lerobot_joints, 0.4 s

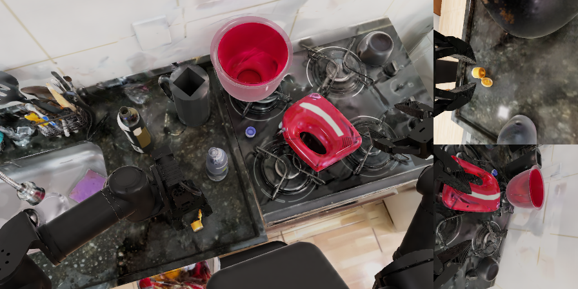R joints 7 -10 -46 -130 27 50 88, 375 -444 301, 75 30 -59, 38 -92 1, 95. L joints -63 42 -89 -108 170 13 83, 261 74 163, -34 -6 -94, 18 -98 0, 45. Camera 156 45 1170, 28 -8 -95, -28 -96 0
{"right_j1.pos": 7.0, "right_j2.pos": -9.8, "right_j3.pos": -45.6, "right_j4.pos": -130.5, "right_j5.pos": 27.1, "right_j6.pos": 49.9, "right_j7.pos": 87.9, "right_grip.pos": 100, "left_j1.pos": -63.4, "left_j2.pos": 41.8, "left_j3.pos": -89.1, "left_j4.pos": -108.1, "left_j5.pos": 169.5, "left_j6.pos": 13.2, "left_j7.pos": 82.9, "left_grip.pos": 48}

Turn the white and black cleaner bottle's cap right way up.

{"right_j1.pos": 7.0, "right_j2.pos": -9.8, "right_j3.pos": -45.6, "right_j4.pos": -130.5, "right_j5.pos": 27.1, "right_j6.pos": 49.9, "right_j7.pos": 87.9, "right_grip.pos": 100, "left_j1.pos": -62.5, "left_j2.pos": 41.5, "left_j3.pos": -90.6, "left_j4.pos": -107.2, "left_j5.pos": 167.9, "left_j6.pos": 13.9, "left_j7.pos": 80.8, "left_grip.pos": 47}
